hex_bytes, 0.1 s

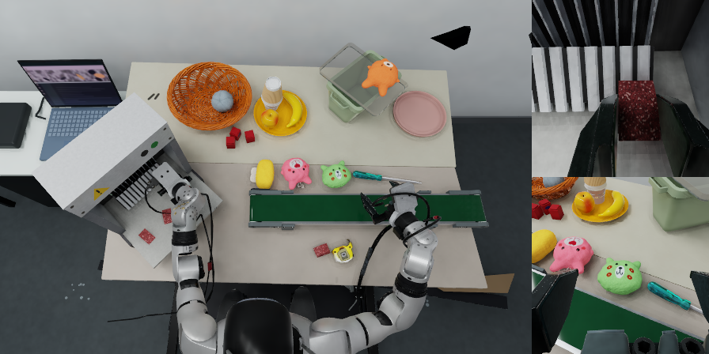R 289 808 271, -34 43 84, 93 1 37, 82. L -300 918 352, -62 50 60, 70 0 72, 26. Camera 1034, 0 93 36, 100 0 0

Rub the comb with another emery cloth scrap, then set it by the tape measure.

8008008008008008000007FB742803800800800FFF
